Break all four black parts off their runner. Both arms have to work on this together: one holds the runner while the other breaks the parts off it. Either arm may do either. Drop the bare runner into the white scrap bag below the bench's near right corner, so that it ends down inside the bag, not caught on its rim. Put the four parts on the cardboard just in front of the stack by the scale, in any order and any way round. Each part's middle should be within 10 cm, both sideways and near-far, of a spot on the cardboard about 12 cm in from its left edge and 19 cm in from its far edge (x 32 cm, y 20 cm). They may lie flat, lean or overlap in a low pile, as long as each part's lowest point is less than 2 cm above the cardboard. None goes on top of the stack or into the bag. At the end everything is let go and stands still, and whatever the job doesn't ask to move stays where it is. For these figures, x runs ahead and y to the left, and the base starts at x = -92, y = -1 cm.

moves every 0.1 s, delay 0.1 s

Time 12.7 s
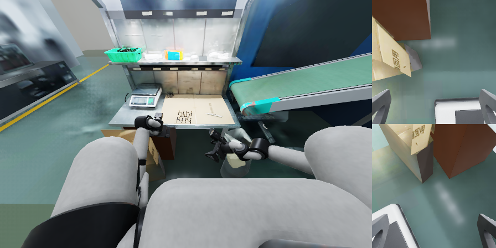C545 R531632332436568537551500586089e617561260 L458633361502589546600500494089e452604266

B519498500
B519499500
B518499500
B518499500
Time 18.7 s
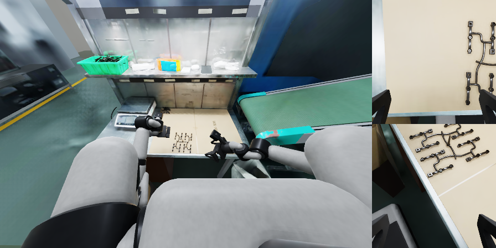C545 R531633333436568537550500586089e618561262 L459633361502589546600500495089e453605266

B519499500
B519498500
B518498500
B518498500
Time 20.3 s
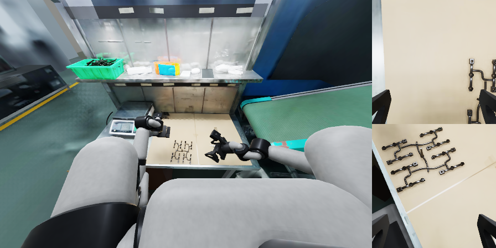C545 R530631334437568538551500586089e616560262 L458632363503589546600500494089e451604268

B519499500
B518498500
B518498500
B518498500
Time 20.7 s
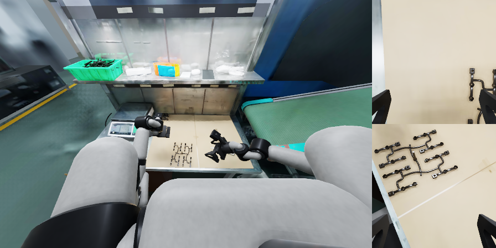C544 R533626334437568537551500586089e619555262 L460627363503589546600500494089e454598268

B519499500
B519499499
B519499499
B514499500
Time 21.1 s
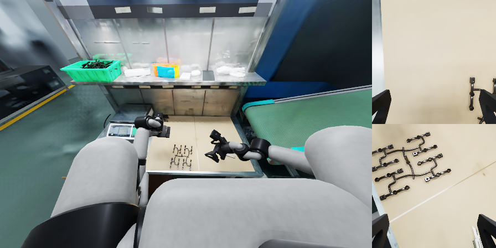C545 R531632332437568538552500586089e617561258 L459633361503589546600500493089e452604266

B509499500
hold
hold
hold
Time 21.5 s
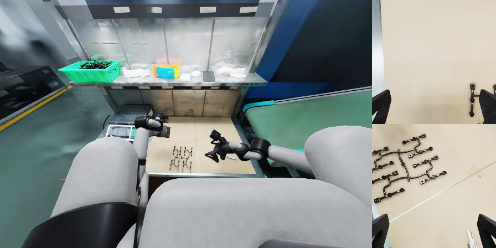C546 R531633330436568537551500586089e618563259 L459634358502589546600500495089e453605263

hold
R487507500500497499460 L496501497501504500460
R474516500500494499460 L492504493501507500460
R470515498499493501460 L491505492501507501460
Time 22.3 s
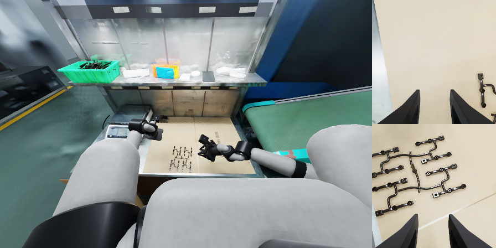C546 R516643330432568529539500592030e609577263 L454638355509588546598500480030e438600257

R472515500500493500500e480515514 L490505492501507500500
R473512501500493500500 L489504492501506500500
R482504502500496501500 L494502495500504500500
R485504500500497501500 L495501496500503500500
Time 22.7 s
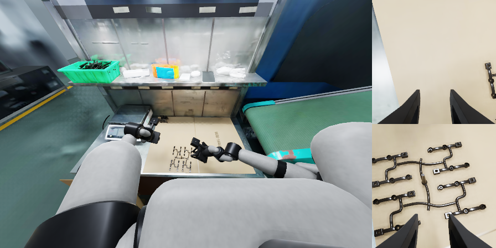C546 R506649330430568523532501595030e602583267 L451640352512588546596501473030e431596253

R487507500500497500500 L497501496501504499500
R486507499500496500500 L496501496500504499500e484486495
R487503499500497500500 L496501496e486486497
R490502500500498500500 L494500498501502501500
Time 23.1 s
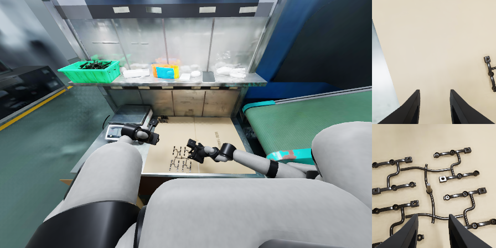C546 R502652330430568520528500596030e599586269 L450640351516587546595499468030e427593251

R491503500500498500500 L495501499
R493504499500498500500 L498502497500502500500
R492503499500497500500 L499502497
R492502499 L498501497500502500500
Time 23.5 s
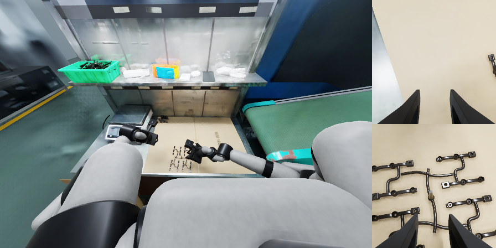C546 R499654330430568518526501597030e597587270 L449640351516587547594501466030e425590251

R494501500 L499501498
R496499500
Le496495501
Le496495501
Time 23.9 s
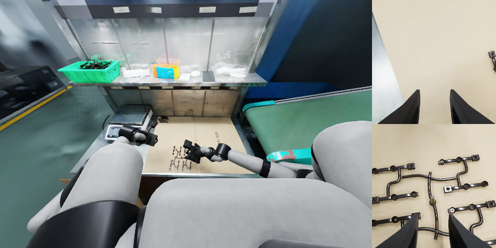C546 R498654330429568518525500597030e595588270 L449641350517587547594501465030e424589250

hold
hold
hold
hold
hold
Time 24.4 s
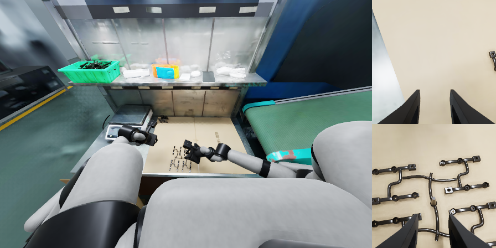C546 R498654330429568518525500597030e595588270 L448641350516587547594501465030e423589250

hold
hold
R494506501
R489511503
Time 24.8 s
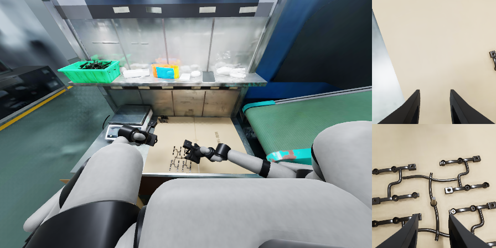C546 R497655331430569518525500597030e594589271 L448641350517587547594501465030e423588250

R486509502
R490503500
R492504499500499501500
R493506500
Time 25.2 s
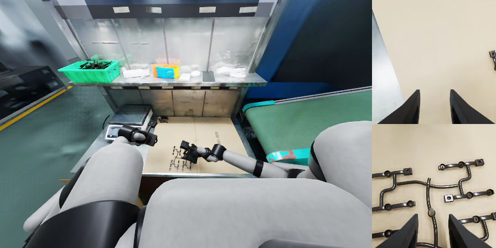C546 R494658332429569518524499597030e590591272 L448641350517587547594501465030e423588250

R493505500
R492503500
R493504500
R494505499
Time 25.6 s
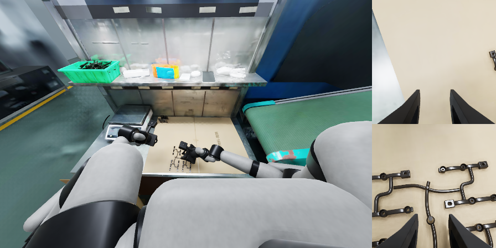C546 R491661332430569518524499597030e588592272 L448641350517587547594501465030e423588250

R494504499
R496502499499499501470
R498499499500499501470
R500499500500500500486
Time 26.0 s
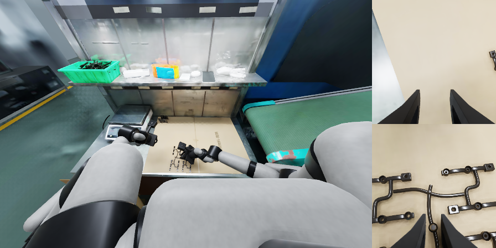C546 R490662332429568517523500597005e586593273 L448641350517587547594501465030e423588250

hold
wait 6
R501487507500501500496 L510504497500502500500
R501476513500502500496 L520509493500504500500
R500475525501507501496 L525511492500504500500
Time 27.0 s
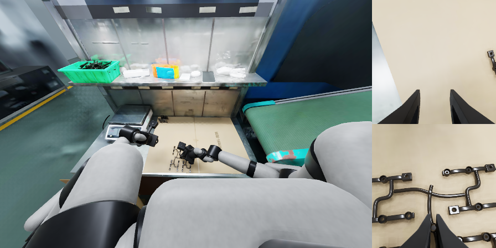C546 R489659333429569516524502597005e586593273 L452643349518587545593500463030e424589250

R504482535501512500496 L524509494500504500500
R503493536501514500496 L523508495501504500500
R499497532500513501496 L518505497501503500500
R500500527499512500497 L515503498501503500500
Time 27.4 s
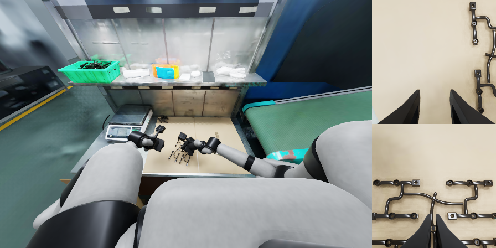C546 R491654348433568530541499591000e583593276 L461648345520588544591500458030e425591250

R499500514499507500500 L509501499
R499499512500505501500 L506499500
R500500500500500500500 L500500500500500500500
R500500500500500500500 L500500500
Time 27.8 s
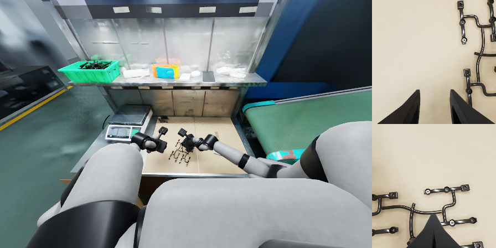C546 R491654352436568534547500588000e580595276 L463650344521588543590500456030e426591250

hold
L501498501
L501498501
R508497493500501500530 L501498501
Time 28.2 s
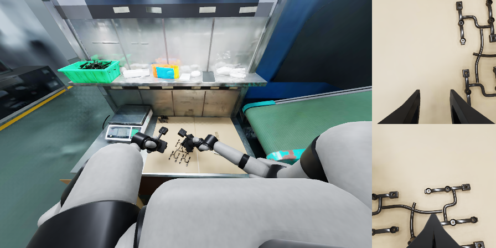C546 R491654352436569534547500589000e581595276 L463650344522588543590499456030e426591250

R514496486500502501530 L500498501
R517498484500502500522 L500498501
R513503488499502499504 L500498501
R508501490
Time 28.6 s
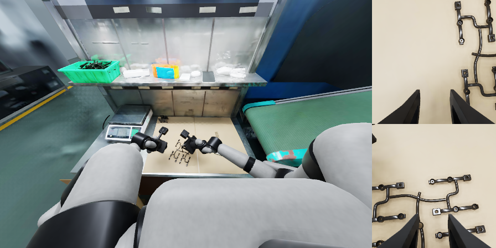C546 R496654347436568536549500587029e585595272 L464650344522588543590499456030e426591250

R504500489
R505501489
R504503489
R503502490
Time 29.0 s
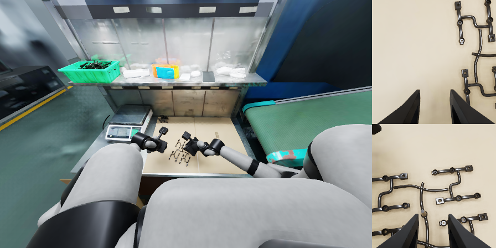C546 R497654344436568536549500587029e587595270 L464650344522588543590499456030e426591250

R503500492
R503500491
R502500492
R500500494
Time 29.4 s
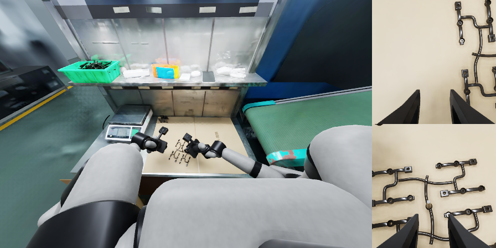C546 R498654342436568536549500587029e589595269 L464650345522588543590499456030e426591250

R499498497
R499497499
R500498499
hold
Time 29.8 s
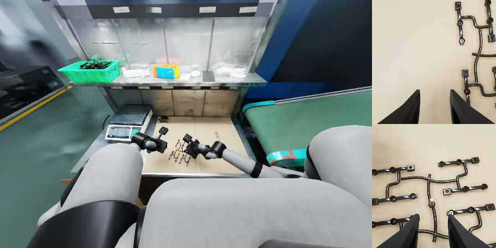C546 R498654341436568536549500587029e589595268 L464650345522588543590499456030e426591250

hold
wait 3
R494506502
R489511505
R488512505
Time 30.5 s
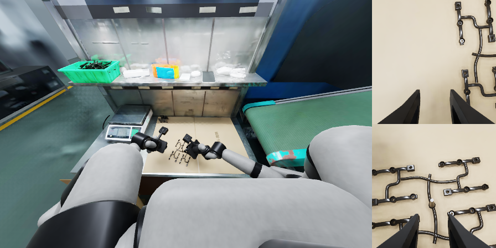C546 R497657342437568536550500587029e588595269 L464650345522588543590499456030e426591250

R491504504
R492504503
R493506502
R493506502
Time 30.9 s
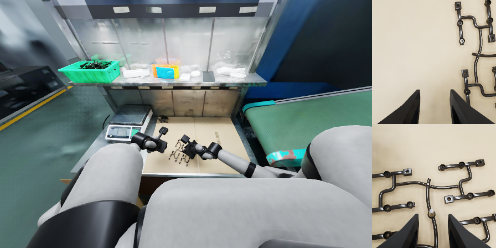C546 R494659343437568537550500587029e584597270 L464650345522588543590499456030e426591250

R493505502
R493505502
R493505502
R493504502
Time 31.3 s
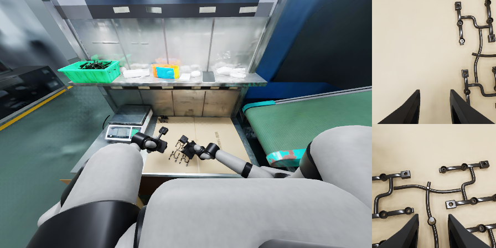C546 R492661344437568537550500587029e582598270 L464650345522588543590499456030e426591250

R496502501500499500471
R498501500500499500471
R499501500500499500486
hold
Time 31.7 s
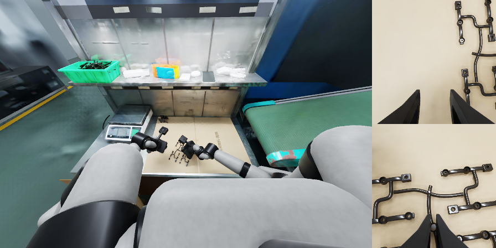C546 R491662345436568537549500587005e580598271 L464650345522588543590499456030e426591250

hold
hold
hold
hold
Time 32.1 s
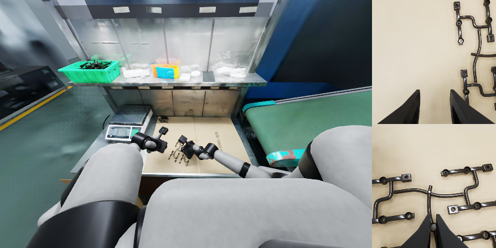C546 R491662345436567536549500587005e580598271 L464650345522588543590499456030e426591250

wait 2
R501489504 L503500499
R502478508500501500496 L506500499501501500500
R500476518500503500496 L509501499
R500479525501505501496 L510502498
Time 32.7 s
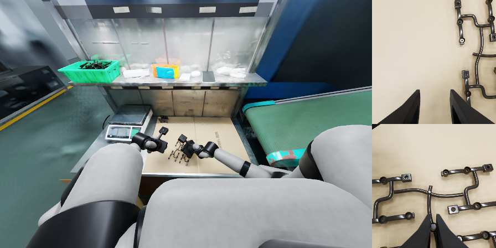C546 R491658346437569536550501587005e580598272 L465650344522588543589499455030e426592250

R499485521501504501496 L507500499
R498491516501503501496 L503499500501501501500
R499495515500504501496 L503499500
R500494516501504501496 L504499500
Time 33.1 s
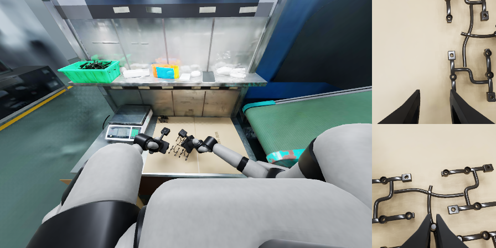C546 R492656353438569539554501584005e578597275 L467651344522587543589500455030e427592250

R498493514501503501496 L504499500
R498493513 L503499500
R499493512501502500496 L503499500
R499493512 L503499500
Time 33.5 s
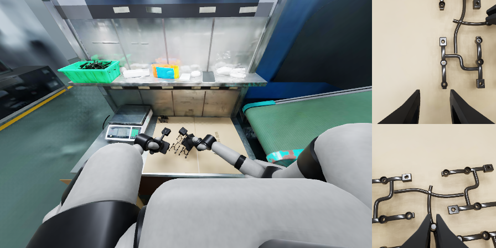C546 R492656357440569540556501583005e576597276 L467651344522587543589500454030e427592250

R498493511501502501496 L503499500
R499493510501503501496 L502499500
R498493507 L502499500
R499494504 L502499500
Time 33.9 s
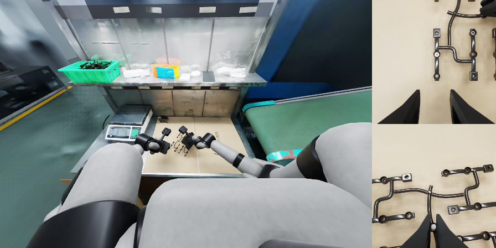C546 R491656359440568541558501582005e574597277 L468651344522587543589500454030e427593250

R500495503 L501498500
R500495503
R501495504
R501495503
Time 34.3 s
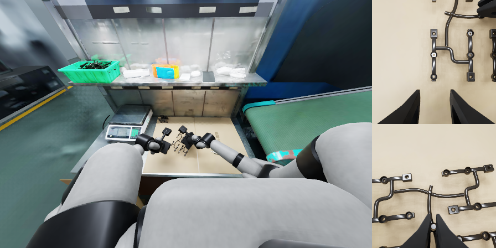C546 R492656360440568542558501581005e574597277 L468651344522587544589500454030e427593250

R500496502
R499497501
R499497501
R499497501
R499497501
R499498501
R500498500
hold
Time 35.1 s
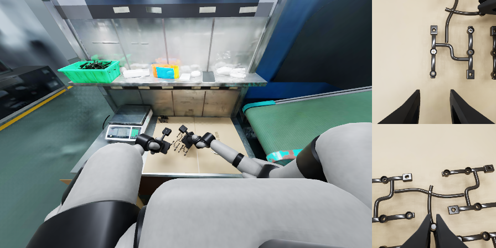C546 R492655360440568542559501581005e574597277 L468651344522587544589500454030e427593250

hold
hold
hold
L501505505500501500500
L502510508
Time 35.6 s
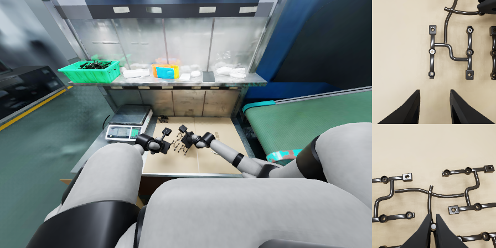C546 R491655360440568543558501581005e574597277 L469651344522587544589501454030e428593251

L501511510
L501505507
L502503506501501500500
L501505505
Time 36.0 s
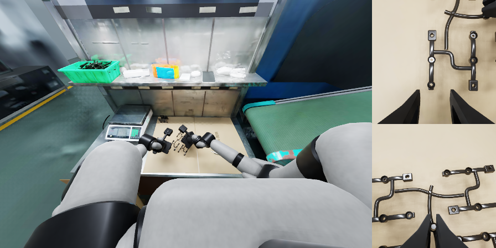C546 R491655360440568542559501581005e574597277 L469654347522587544588502453030e429593253

L501507504
L501505505
L502504506
L501505506
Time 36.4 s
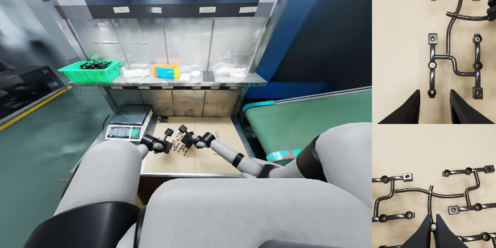C546 R491655360440568542559501581005e574597277 L470657349522587544588502453030e430593254

L501503503
L500501501499501500470
L500500501500501500470
L500500501500501500485
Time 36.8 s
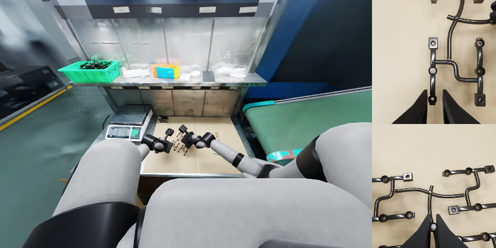C546 R492655360440568542559501581005e574597277 L470658350521587544588502453007e430594255

R499499501 L500500500499501499494
R499498501 L500500499499500499494
L500500500500500500494
hold
